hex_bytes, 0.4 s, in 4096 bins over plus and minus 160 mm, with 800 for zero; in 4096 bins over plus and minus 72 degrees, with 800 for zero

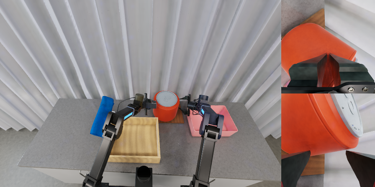R 291 849 677, -65 47 60, 3 -77 63, 72. L 66 852 693, 65 50 57, 2 -76 65, 5. Camera 992, -2 73 68, 100 3 0

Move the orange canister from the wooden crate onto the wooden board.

80E8028028018047FB2878078097F7800800800F16
